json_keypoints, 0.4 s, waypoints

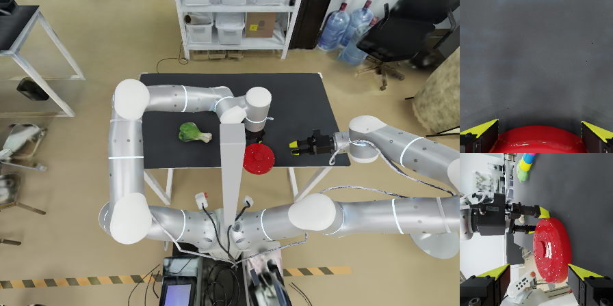R 354 -337 101, 6 93 -36, -2 -36 -93, 61. L 430 -142 18, 0 0 -100, 41 -91 0, 85. Camera -182 -13 1023, 49 -2 -87, -1 -100 1
{"right": {"points": [347.5, -449.0, 144.4, 355.3, -322.7, 139.3, 353.6, -351.8, 63.4]}, "left": {"points": [430.9, -141.6, 138.2, 451.8, -189.5, 18.1, 409.2, -93.5, 18.3]}}

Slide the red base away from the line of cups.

{"right": {"points": [310.3, -431.5, 126.6, 335.7, -307.3, 129.6, 332.3, -331.9, 51.2]}, "left": {"points": [441.0, -136.5, 153.3, 461.9, -184.7, 33.3, 419.5, -88.6, 33.3]}}
